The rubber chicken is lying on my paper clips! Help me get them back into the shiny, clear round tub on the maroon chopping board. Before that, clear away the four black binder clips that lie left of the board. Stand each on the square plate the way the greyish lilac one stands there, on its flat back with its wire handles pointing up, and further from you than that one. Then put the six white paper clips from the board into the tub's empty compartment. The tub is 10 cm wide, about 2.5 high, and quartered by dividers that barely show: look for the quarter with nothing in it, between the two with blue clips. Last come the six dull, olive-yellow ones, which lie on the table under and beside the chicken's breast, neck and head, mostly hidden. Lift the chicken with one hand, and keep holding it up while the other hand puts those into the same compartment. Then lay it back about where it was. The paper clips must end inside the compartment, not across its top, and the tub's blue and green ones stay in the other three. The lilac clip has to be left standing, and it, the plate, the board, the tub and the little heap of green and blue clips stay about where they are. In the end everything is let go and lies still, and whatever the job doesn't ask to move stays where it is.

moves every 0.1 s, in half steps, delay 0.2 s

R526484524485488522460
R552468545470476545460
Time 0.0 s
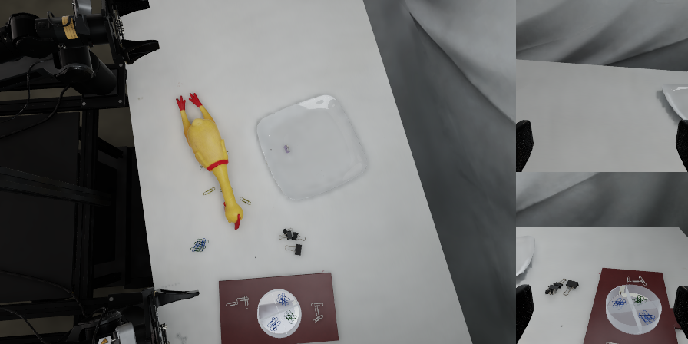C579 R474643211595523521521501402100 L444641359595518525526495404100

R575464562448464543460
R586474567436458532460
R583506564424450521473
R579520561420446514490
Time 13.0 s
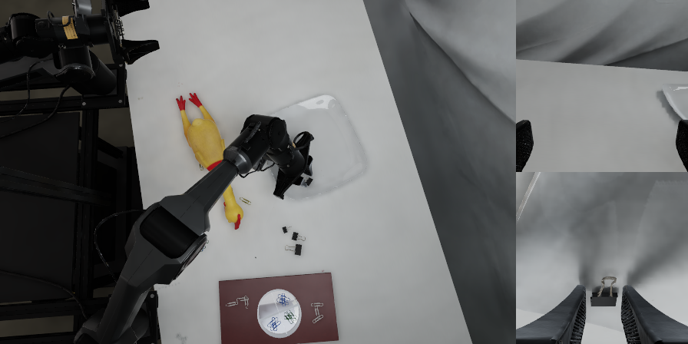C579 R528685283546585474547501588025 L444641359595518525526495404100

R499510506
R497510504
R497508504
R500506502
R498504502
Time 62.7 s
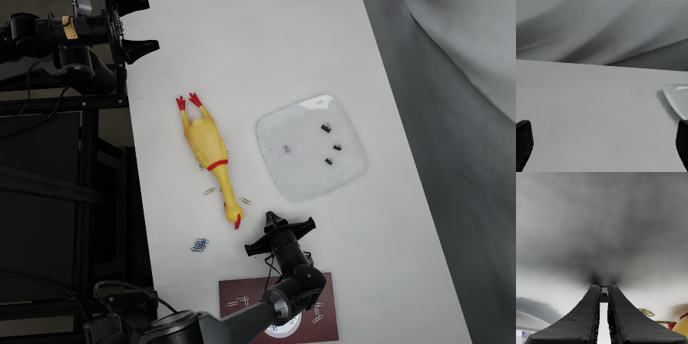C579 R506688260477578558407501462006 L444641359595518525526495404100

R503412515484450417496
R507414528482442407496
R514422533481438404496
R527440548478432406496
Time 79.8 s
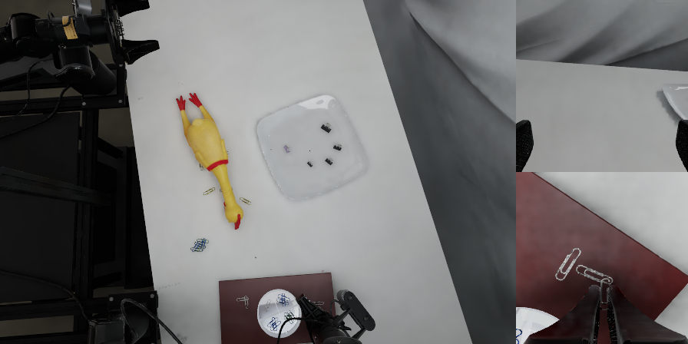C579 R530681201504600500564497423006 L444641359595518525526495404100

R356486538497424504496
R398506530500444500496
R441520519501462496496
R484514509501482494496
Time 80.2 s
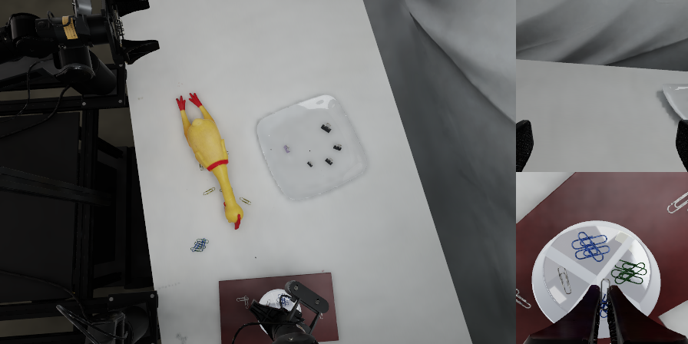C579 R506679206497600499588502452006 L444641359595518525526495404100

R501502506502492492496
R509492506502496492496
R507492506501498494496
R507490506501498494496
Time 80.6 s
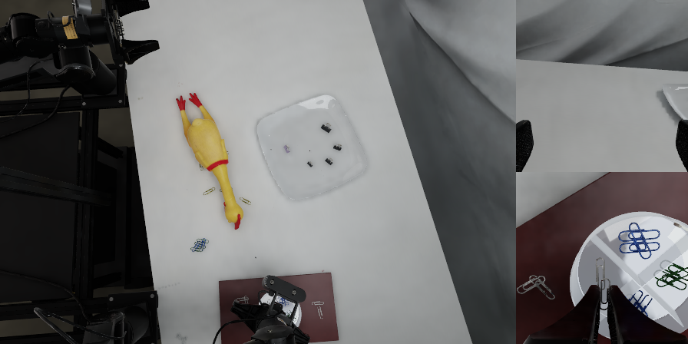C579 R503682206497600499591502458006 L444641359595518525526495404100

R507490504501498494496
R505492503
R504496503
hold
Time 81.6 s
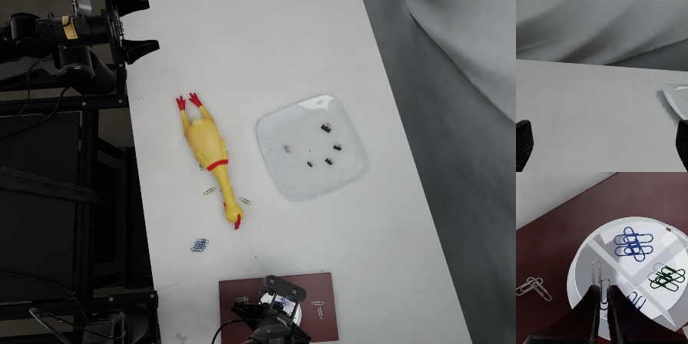C579 R504681207500600500591500459008 L444641359595518525526495404100

hold
hold
hold
hold
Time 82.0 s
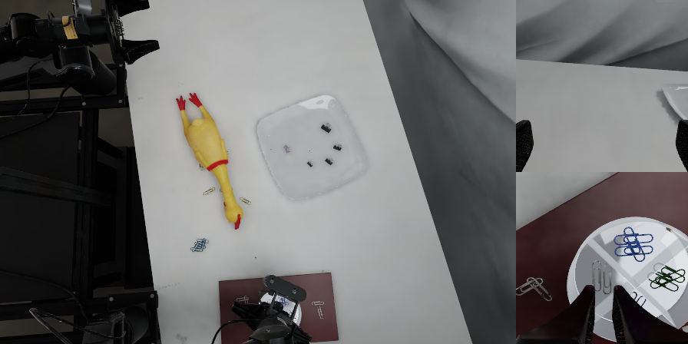C579 R504681207500600500591500459013 L444641359595518525526495404100

R515486497500490500500
R530470494500480500500
R572468486500456500512
R600478480497436504512
R622496470497420505506
R627510467497414505500
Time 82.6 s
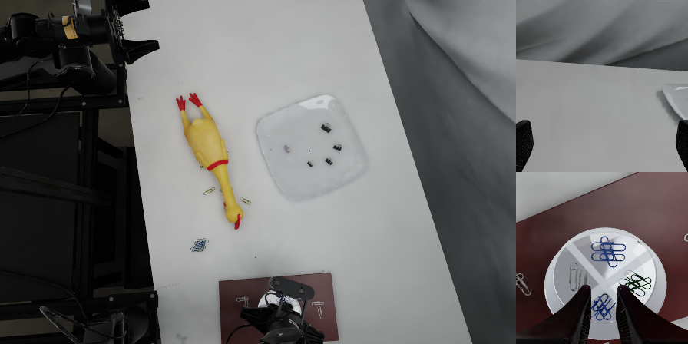C579 R515676207503600500598497479023 L444641359595518525526495404100

R600530469497436504500
R568544477497458504500
R531536486499482504500
R510520490499494504500
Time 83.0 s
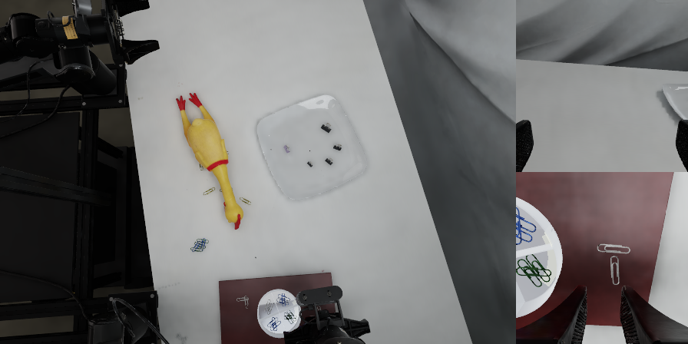C579 R533680203503600500598497519024 L444641359595518525526495404100

R504506491
R504500491
R502500490
R502502490
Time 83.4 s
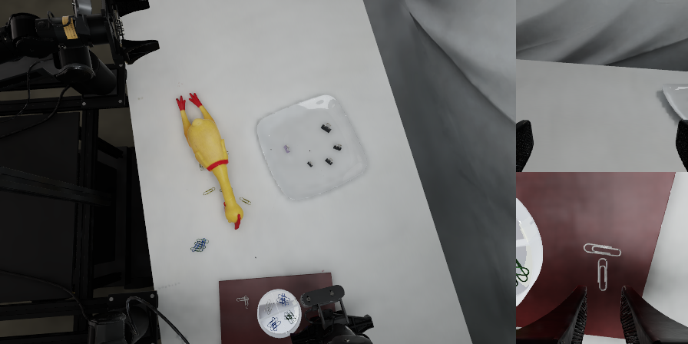C579 R535682203502600500598498522024 L444641359595518525526495404100

R499502494
R497502495
hold
hold
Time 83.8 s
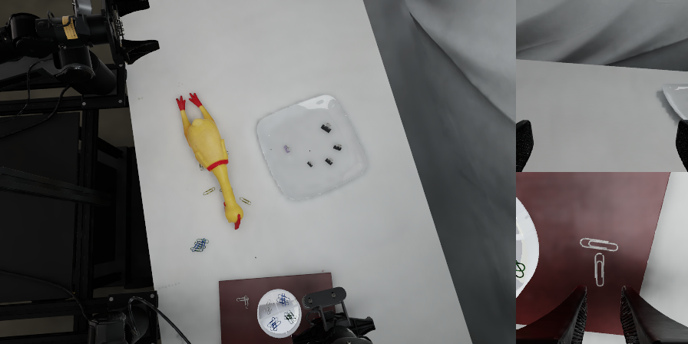C579 R535683202502600500598498521024 L444641359595518525526495404100

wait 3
R496508511
R492516521
R492524521
R494528519
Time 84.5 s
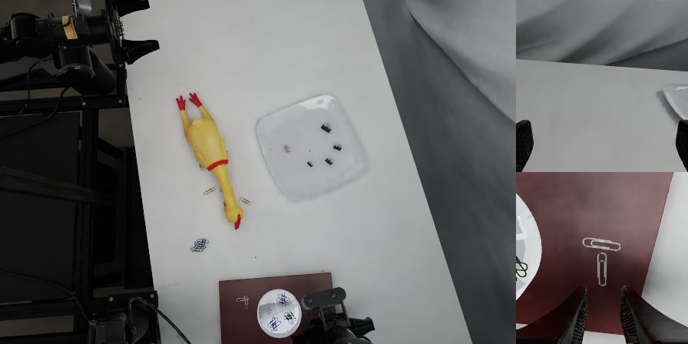C579 R534683202501600500598499521024 L444641359595518525526495404100

R499526514
R500526510
R500520508
R501514506
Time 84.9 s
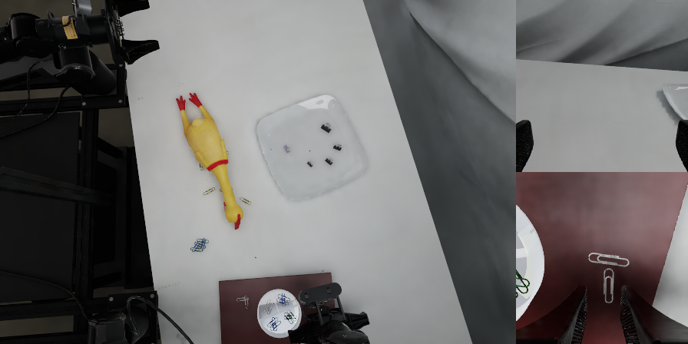C579 R533686203500600500598500521024 L444641359595518525526495404100

R501508506
R498506508
R499506506
R499506506
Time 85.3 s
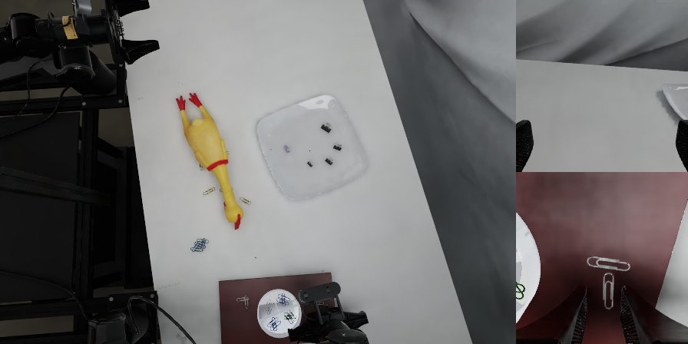C579 R533687203500600500598500521024 L444641359595518525526495404100

R501504506500500500477
R501502504500500500477
R501502504500500500490
hold
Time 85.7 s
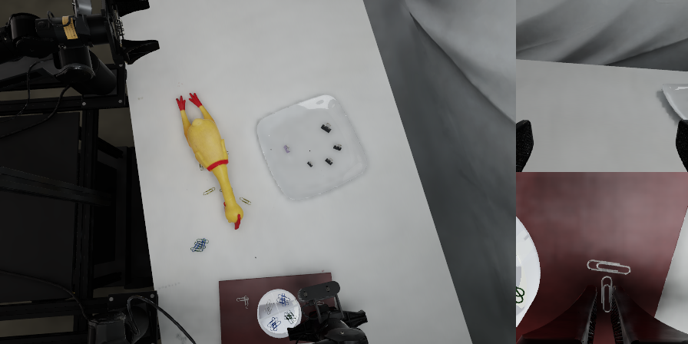C579 R533688204500600500598500521006 L444641359595518525526495404100

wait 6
R494470501501508496496
R489440502502518492496
R450430506502540490496
R417430508504558491496
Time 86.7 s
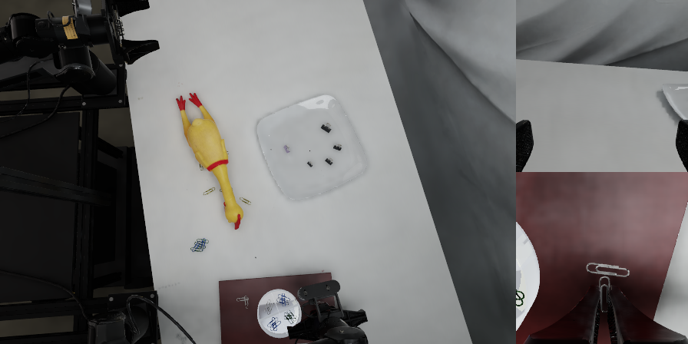C579 R533686204501600500598499517006 L444641359595518525526495404100

R385458511503566496496
R377480514504566501496
R396494511502556502496
R414500509502546502496
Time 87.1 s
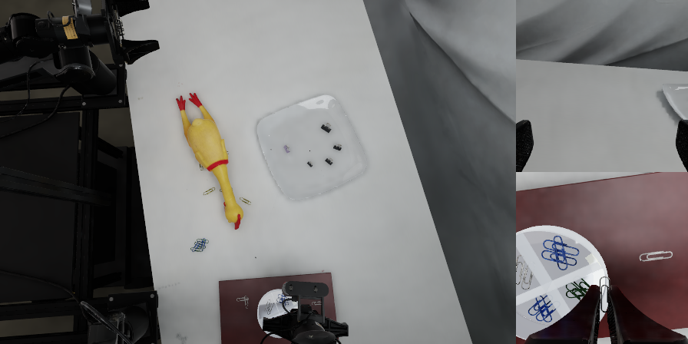C579 R515678207502600500599498484006 L444641359595518525526495404100

R440508506500534500496
R452514505500528498496
R473508503500516498496
R490498500501508496496
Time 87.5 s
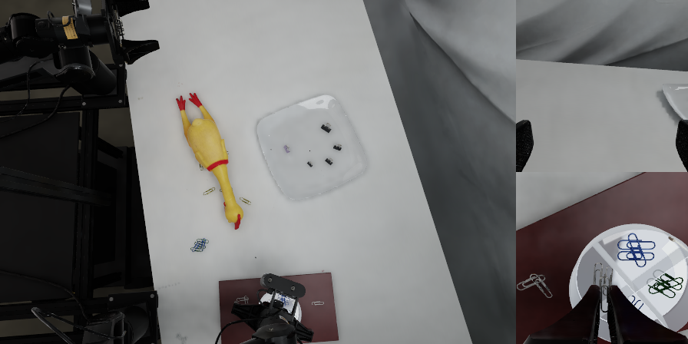C579 R502681208498600500593501463006 L444641359595518525526495404100

R500492498
R502490498
R502490498
R502490498
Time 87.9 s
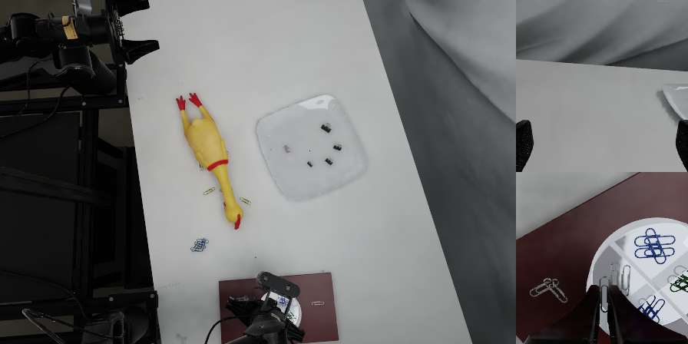C579 R501682208498600500591501460006 L444641359595518525526495404100

R502494498
hold
hold
hold
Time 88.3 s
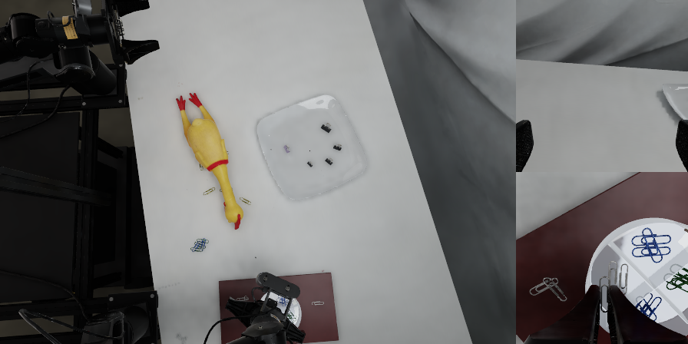C579 R501681208500600500591500460006 L444641359595518525526495404100

hold
R500500500500500500514
R500500500500500500507
hold
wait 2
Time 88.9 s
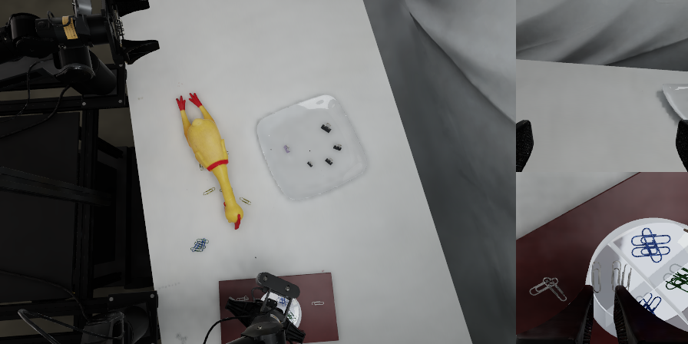C579 R501681208500600500591500460013 L444641359595518525526495404100

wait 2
R518488500500520500500
R536474501500538502500
R577476503500576502500
R601486504501604504500
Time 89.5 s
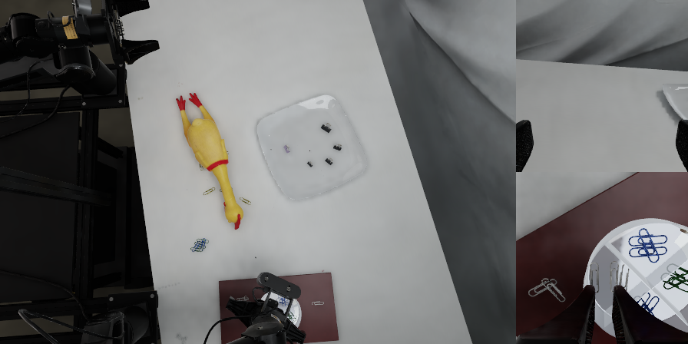C579 R504679209502600500588498453012 L444641359595518525526495404100

R616498503503624505500
R620502500503630505500
R600522498504612503510
R578538498502592502510
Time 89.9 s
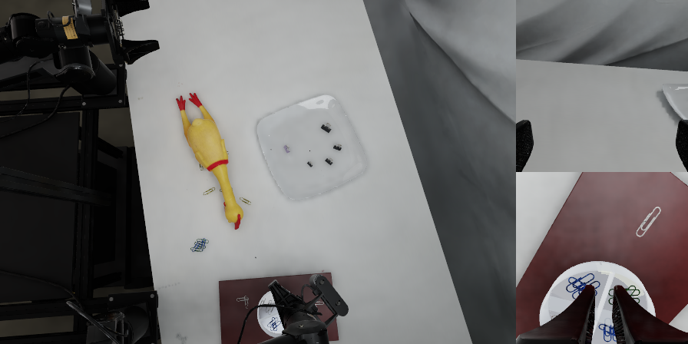C579 R523678210502600500545499411012 L444641359595518525526495404100

R541534498502554502505
R517520497499526504500
R505506497500508502500
R505500497
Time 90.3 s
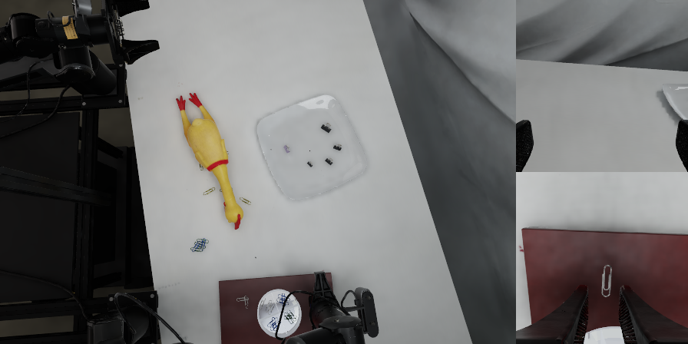C579 R532683210502600500508500400022 L444641359595518525526495404100

hold
hold
hold
hold
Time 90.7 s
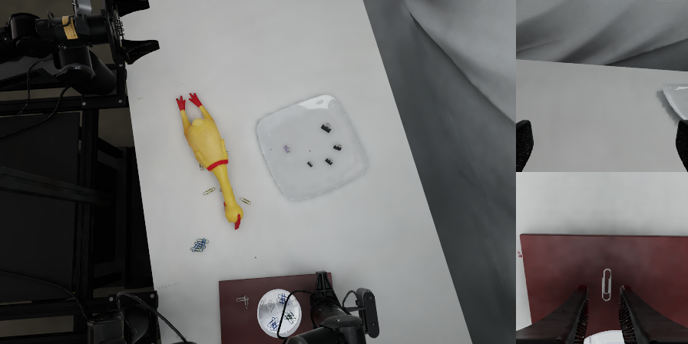C579 R533683210502600500508500400022 L444641359595518525526495404100

hold
hold
hold
hold
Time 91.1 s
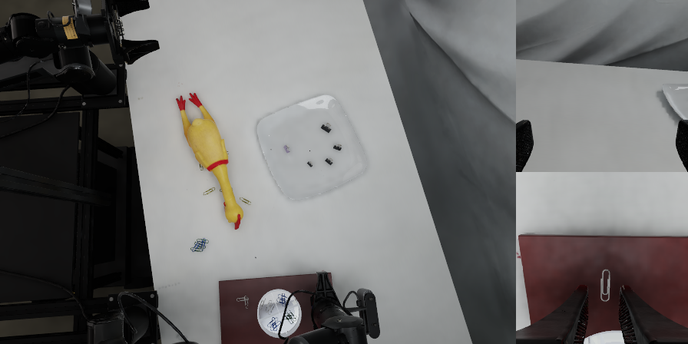C579 R533683210501600500507500400022 L444641359595518525526495404100

R498512500
R496526497
R498532498
R496534497
R498524500
R500514500
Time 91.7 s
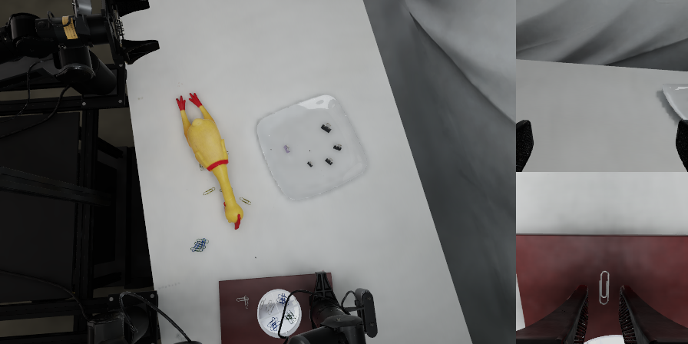C579 R532686209500600500507500400022 L444641359595518525526495404100

R500508500
R500506500
R500506500
R500506500
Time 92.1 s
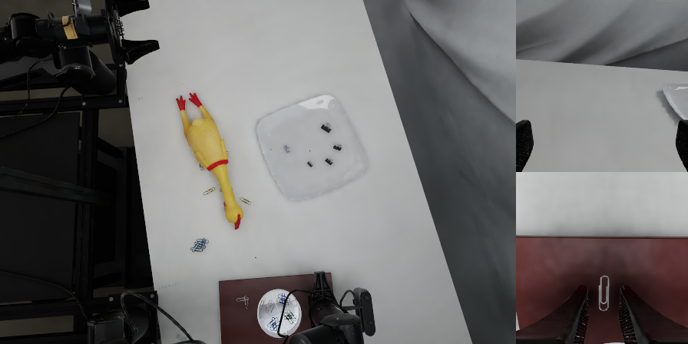C579 R532687209500600500507500400022 L444641359595518525526495404100

R500506500500500500479
R500504500500500500479
R498502500500500500492
hold
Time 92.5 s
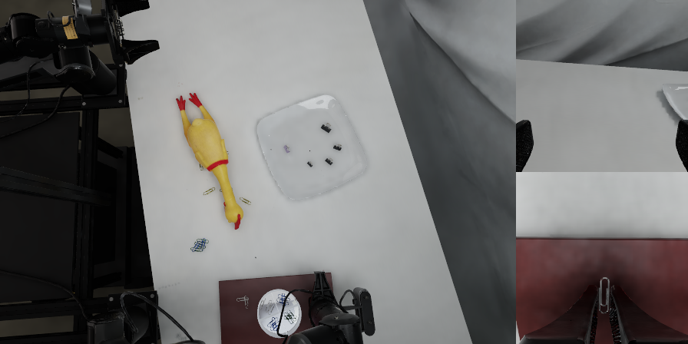C579 R532688209500600500507500400006 L444641359595518525526495404100

hold
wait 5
R500468500501486496496
R500436502500472492496
R485404501497438485496
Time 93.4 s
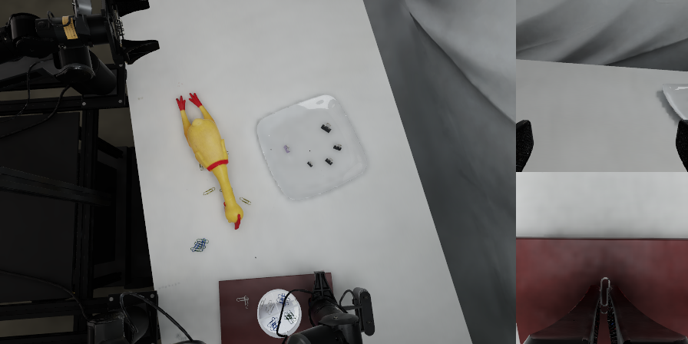C579 R532688209501600500507500400006 L444641359595518525526495404100

R471386500496412481496
R421418498493394494496
R380454496491386506496
R358488496491388514496
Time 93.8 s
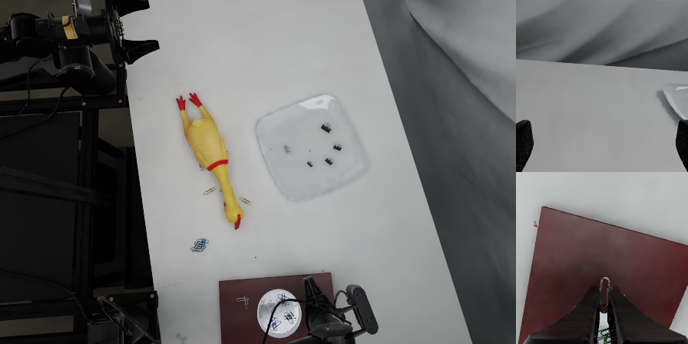C579 R528673209510600501546496411006 L444641359595518525526495404100

R358504498493390515496
R404526501496422509496
R451544502500452502496
R489548506500478498496
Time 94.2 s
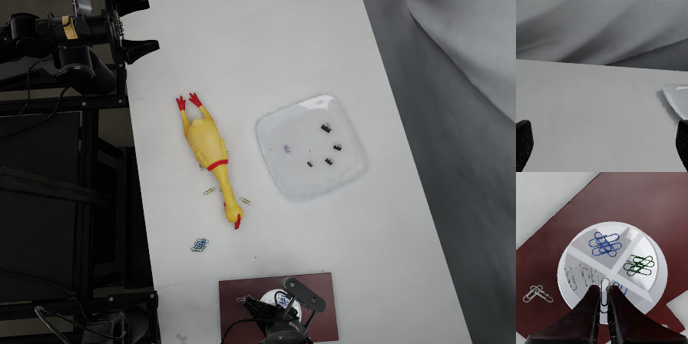C579 R504674207499600500587501451006 L444641359595518525526495404100

R505546507501490496496
R507530506500494498496
R505514505
R505502505
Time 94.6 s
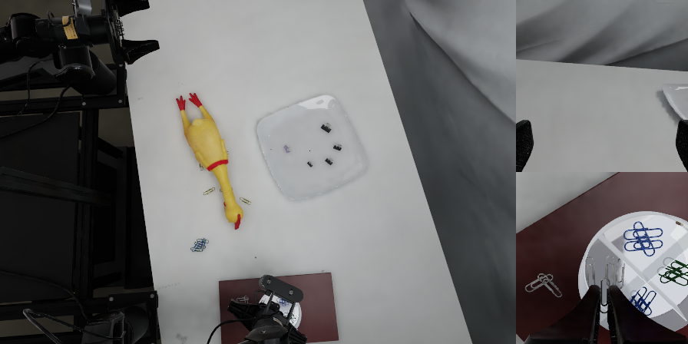C579 R502682207499600500590500457006 L444641359595518525526495404100

R503498505
R503498505
R503498505
R503498505
R503498505
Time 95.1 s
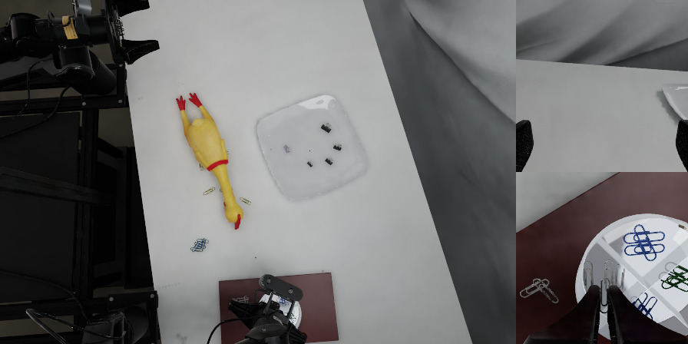C579 R502682207500600500591500458006 L444641359595518525526495404100

R504498503
R504498501
R504498501
R504498501
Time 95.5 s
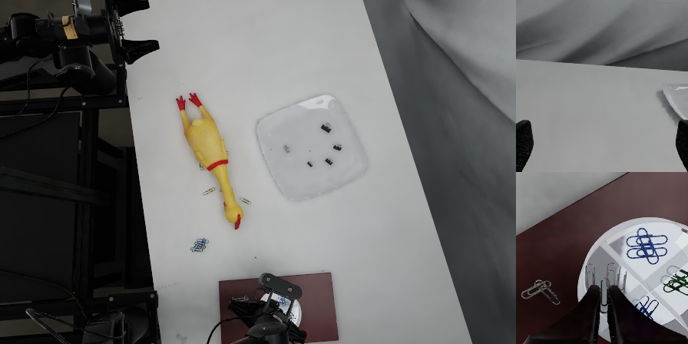C579 R502682208500600500591500459006 L444641359595518525526495404100

hold
hold
hold
hold
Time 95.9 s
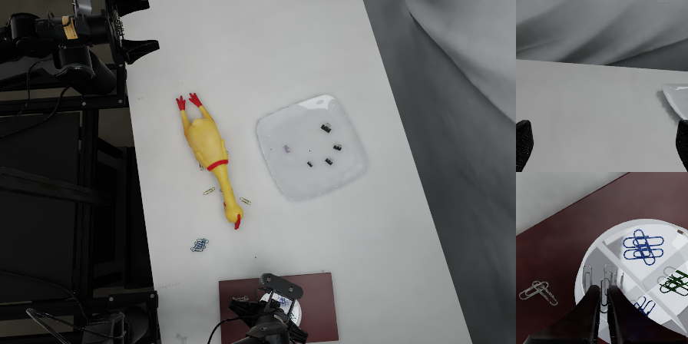C579 R503682208500600500591500459006 L444641359595518525526495404100

R500500500500500500514
R500500500500500500507
hold
hold
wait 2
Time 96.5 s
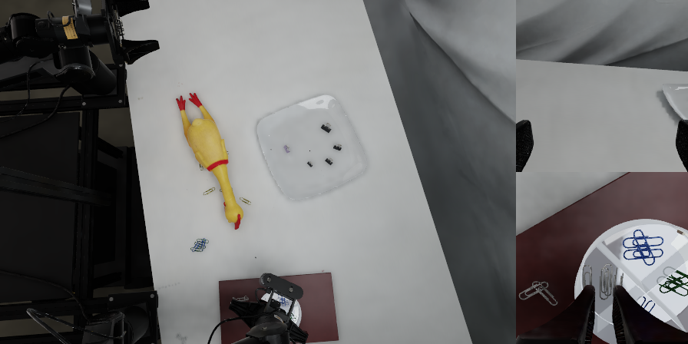C579 R503682208500600500591500459012 L444641359595518525526495404100

hold
R498480500500496498500
R496462499500492498500
R484432499499460494500
R469410500498430489500
R447438499497414495511
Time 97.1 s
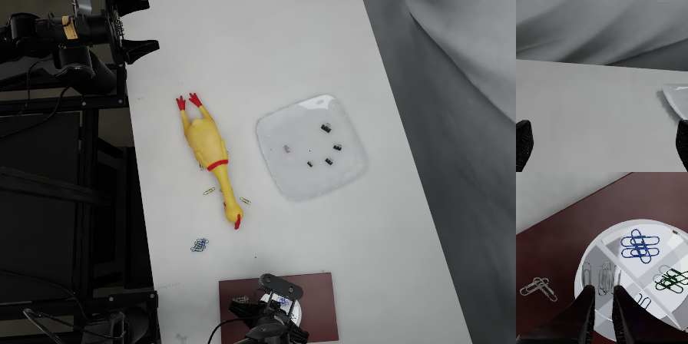C579 R503678208502600500594498465012 L444641359595518525526495404100

R427480497497412505511
R433528497496440511506
R452552496498466510500
R474564499499488504500
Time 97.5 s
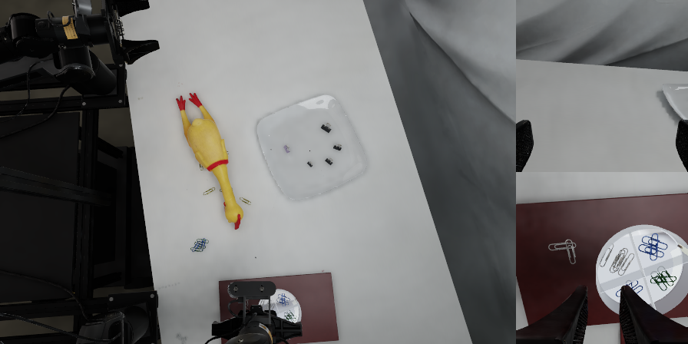C579 R495671207504600500599497510023 L444641359595518525526495404100

R488570500
R492550500
R494526501
R494510499
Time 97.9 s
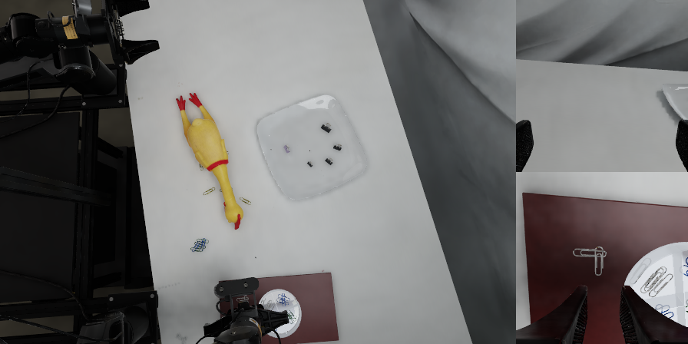C579 R492681207502600500599498515023 L444641359595518525526495404100

R492506498
R490506498
R488506498
R492506498
R494504499
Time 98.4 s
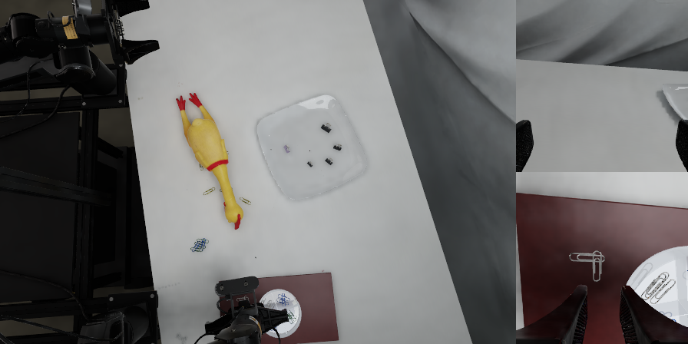C579 R492681208502600500599498515023 L444641359595518525526495404100

hold
hold
hold
hold
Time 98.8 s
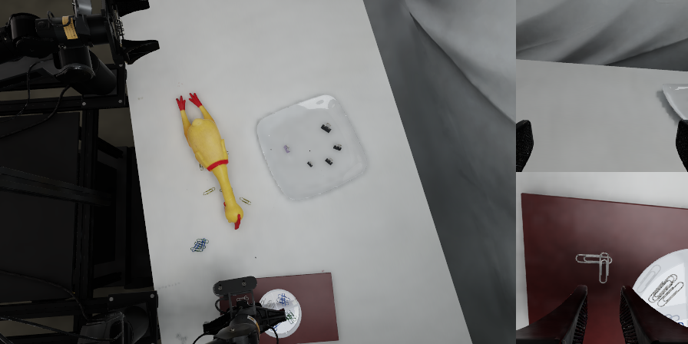C579 R491682207501600500599499515023 L444641359595518525526495404100

R499506516
R496512532500502502500
R493518533
R494522529
R497524516
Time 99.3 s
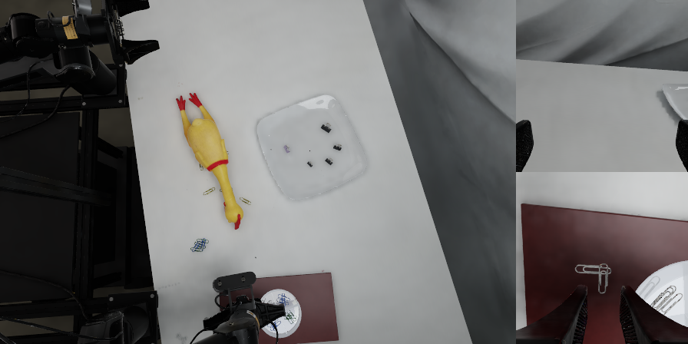C579 R491683211501600500599499516023 L444641359595518525526495404100

R500526508
R502516502
R502508502
hold
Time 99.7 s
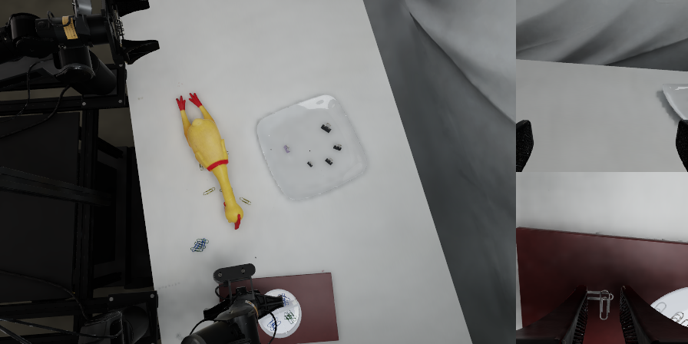C579 R490687213501600500599500515023 L444641359595518525526495404100

hold
hold
hold
R500500500500502500478
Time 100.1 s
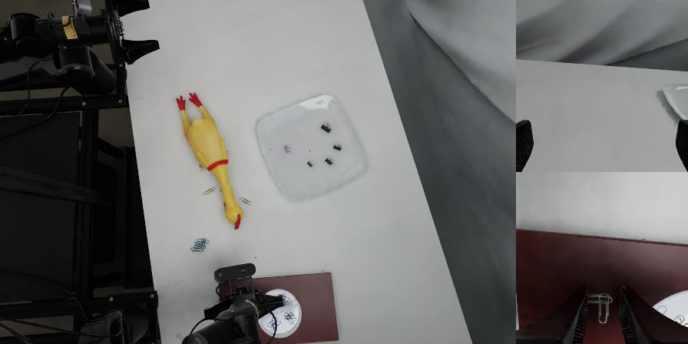C579 R491687213501600500599499515023 L444641359595518525526495404100

R500500500500502500478
R500500500500500500491
hold
hold
